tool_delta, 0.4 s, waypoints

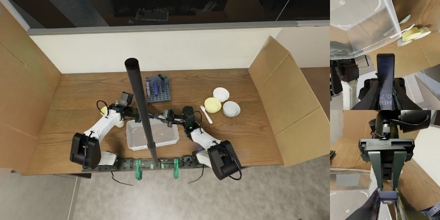R -46 789 390, -98 8 19, 16 -31 94, 18. L -76 817 404, 86 51 4, 14 -32 94, 17. Camera 1007, 0 88 48, 100 0 0

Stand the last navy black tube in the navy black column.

R501500500500500500490 L500500500500500500523
